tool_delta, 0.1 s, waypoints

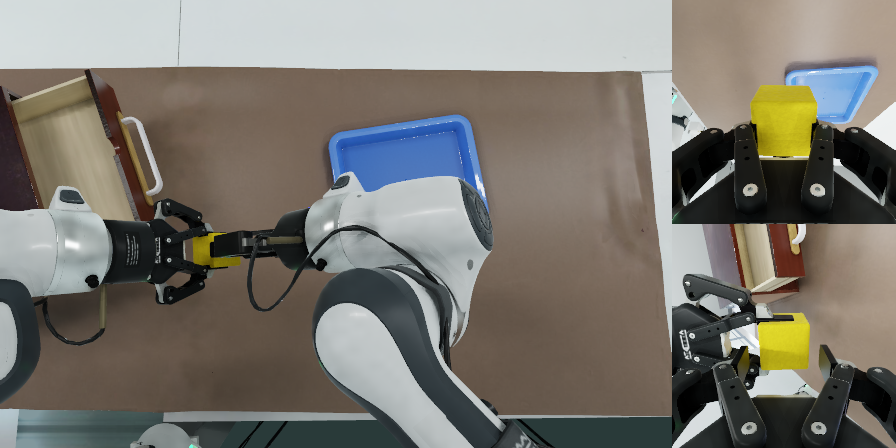R -147 528 24, -81 58 -7, 58 82 5, 68. L -177 550 23, 57 82 4, -7 0 100, 44. Camera 838, 0 99 11, 100 0 0

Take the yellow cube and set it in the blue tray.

R500499499500500500499 L502499500500501498459
